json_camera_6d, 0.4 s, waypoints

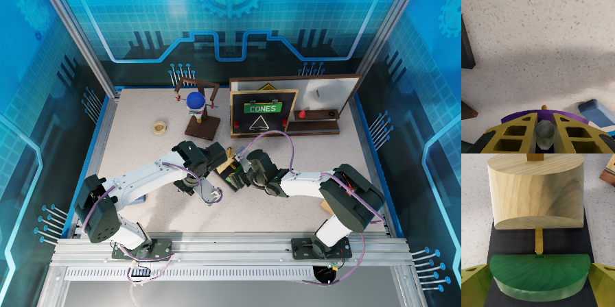R 38 60 996, -51 -12 85, 72 -60 34, 78. L -136 104 877, -20 33 92, -60 70 -38, 12. Camera 961, -1 -50 -87
{"right": {"position": [0.038, 0.060, 0.996], "rotation": [-0.473, -0.787, -0.396, 0.720, -0.605, 0.340], "gripper": 0.078}, "left": {"position": [-0.136, 0.104, 0.877], "rotation": [0.773, 0.631, -0.063, -0.603, 0.700, -0.384], "gripper": 0.012}}

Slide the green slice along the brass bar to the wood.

{"right": {"position": [0.034, 0.058, 0.998], "rotation": [-0.459, -0.795, -0.396, 0.729, -0.592, 0.344], "gripper": 0.071}, "left": {"position": [-0.136, 0.104, 0.877], "rotation": [0.773, 0.631, -0.063, -0.603, 0.700, -0.383], "gripper": 0.000}}
